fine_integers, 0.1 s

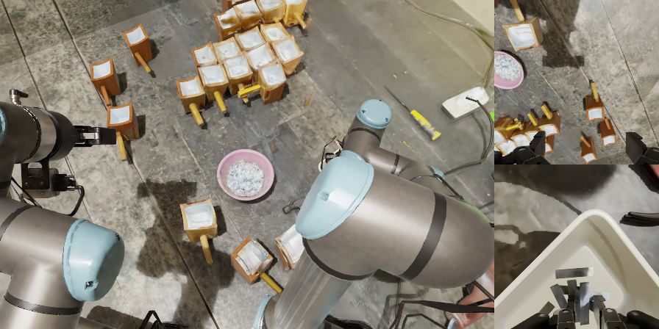R 508 -313 23, 0 0 -100, 13 99 0, 24. L 379 284 443, 50 0 -87, -1 100 0, 88. Camera 29 4 1024, 45 -3 -89, -2 -100 2
50799,-31343,2283,-1982,-31346,-11,2376,37889,28426,44309,-78,26188,43,8759

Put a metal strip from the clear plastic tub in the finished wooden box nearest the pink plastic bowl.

50868,-31375,2070,-1985,-31379,7,2361,37889,28426,44310,-79,26188,42,8760
